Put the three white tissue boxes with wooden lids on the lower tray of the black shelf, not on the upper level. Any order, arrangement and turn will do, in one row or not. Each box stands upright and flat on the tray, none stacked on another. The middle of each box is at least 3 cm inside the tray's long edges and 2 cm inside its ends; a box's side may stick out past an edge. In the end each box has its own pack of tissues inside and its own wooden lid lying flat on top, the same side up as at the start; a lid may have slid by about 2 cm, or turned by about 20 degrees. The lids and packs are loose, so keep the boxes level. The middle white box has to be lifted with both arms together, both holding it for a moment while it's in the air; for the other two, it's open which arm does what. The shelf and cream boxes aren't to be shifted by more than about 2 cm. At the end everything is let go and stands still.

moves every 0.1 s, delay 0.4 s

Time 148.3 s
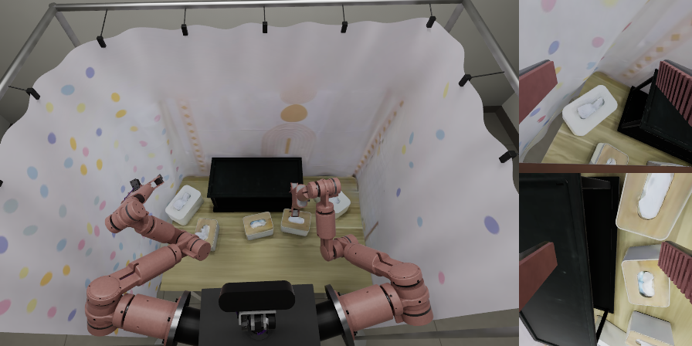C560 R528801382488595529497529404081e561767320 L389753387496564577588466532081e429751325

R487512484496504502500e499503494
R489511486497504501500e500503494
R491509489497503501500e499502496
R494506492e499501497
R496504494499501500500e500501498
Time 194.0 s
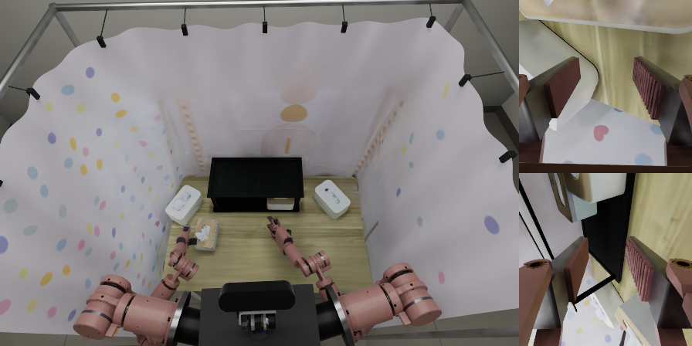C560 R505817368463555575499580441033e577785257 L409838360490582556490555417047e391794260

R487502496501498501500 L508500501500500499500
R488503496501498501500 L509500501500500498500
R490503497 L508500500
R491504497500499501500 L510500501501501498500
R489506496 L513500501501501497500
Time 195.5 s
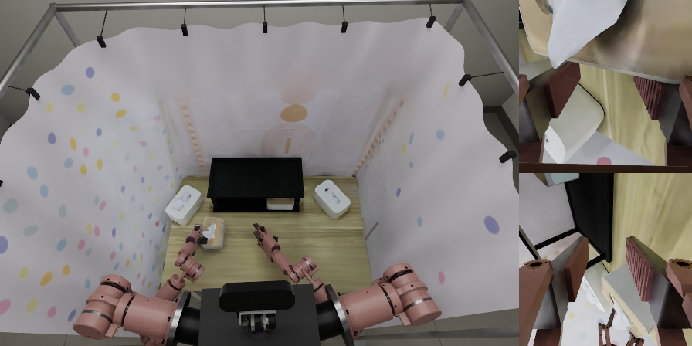C560 R489825362456552573498581441033e577786260 L425839362502581558492558419047e395794260

R499508501 L514501501501501497500
R499507500 L512501501
R500507500e504503506 L512501501500501498500
R500508501e505503507 L513501501501501497500
R500508502 L514501501501501497500
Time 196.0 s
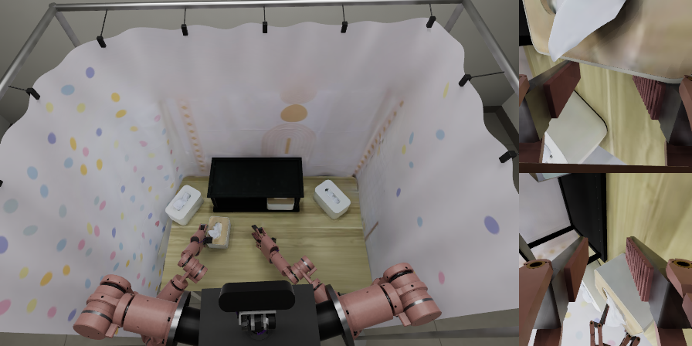C560 R488829361455552573499581441033e577786261 L432839364507579560494561421047e397793260

R500507501 L513501501e499501505
R500500500 L500500500500500500500
R500500500 L500500500500500500500
L508502500
L503501500
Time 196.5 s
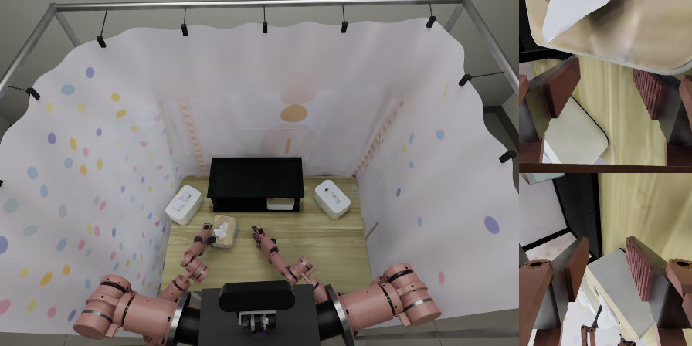C560 R488833362455552573498581441033e578787263 L439840364510579560496561421047e398793261

hold
hold
R500502500 L500502500498501498500
R501504499 L501503500497503496500
R502504499 L501504500496504494500
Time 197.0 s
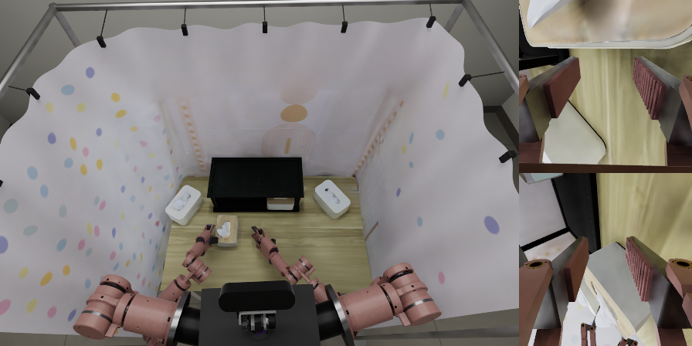C560 R488833362455552573498581441033e578787263 L439840364510579560495561421047e396794262

R502505499 L500506500495505493500
R501506499 L500505501496504494500
R500506498 L501504500496503496500
R499504499 L505503500498502498500
R498504499 L507500502
R498503499 L507500500
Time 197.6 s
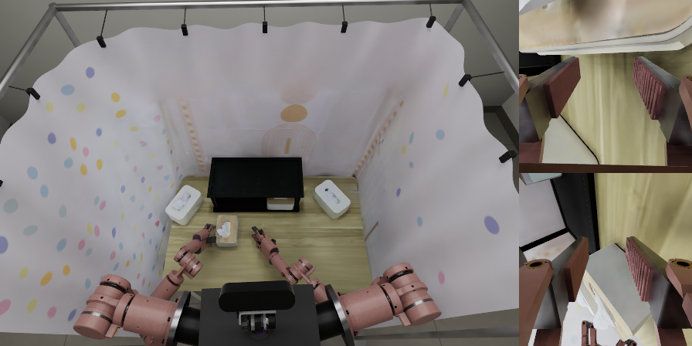C560 R488835362455552573498581442033e578787263 L440842364524581553497555417047e392794265

R499502499e502501504 L507499500501499500500
R499502499e502502504 L508499501
R498502500 L508500500501500500500
R498502500 L508500500
R499502500 L507500500
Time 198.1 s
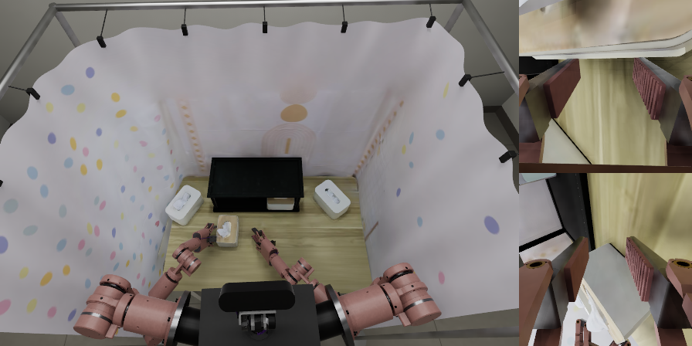C560 R488837361456552573498581441033e578787262 L442843364525581552497555416047e391794267

R499502500 L506500501501500500500
R499502499 L506500501
L505500500
R499501500 L505500500501499500500
L504500500
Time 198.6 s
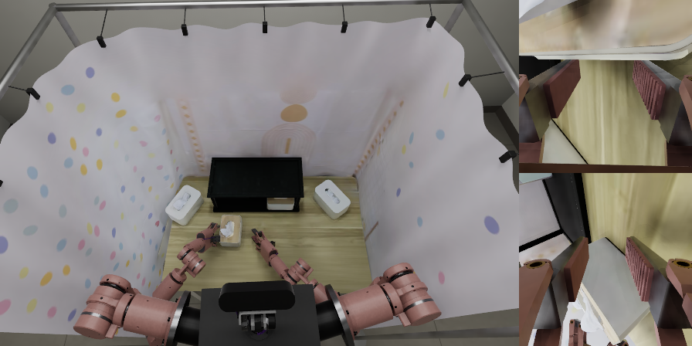C560 R487839361456552573499581441033e578787263 L446842365525580554497556417047e394794266

R500501500 L504500500
Re503502504 L504500500
R499501500e503502505 L503500500
L502500500
L502500500
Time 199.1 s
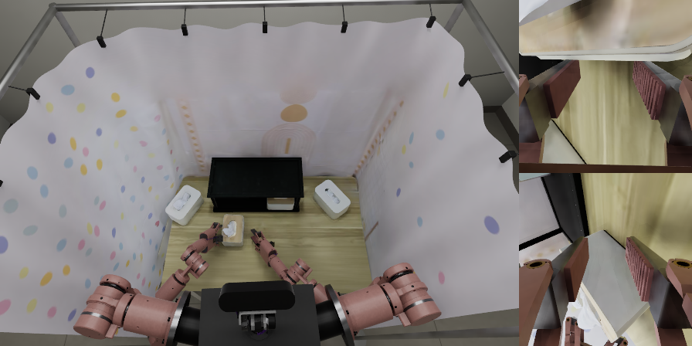C560 R487839361455552573499581441033e577787263 L449843365525580555497557418047e396794266

R500500500 L502500500
R500501500 L503500500501500499500
L503500500
R499501499 L502501500
L502500500
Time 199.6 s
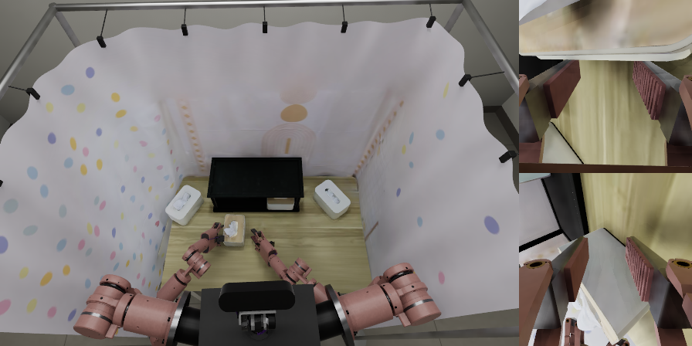C560 R487839361456552573498581441033e578787264 L450842365525580555497557418047e397794266

L502500500
L502500500
Re503502504 L502500500
R500501500e503502505 L503500500
hold
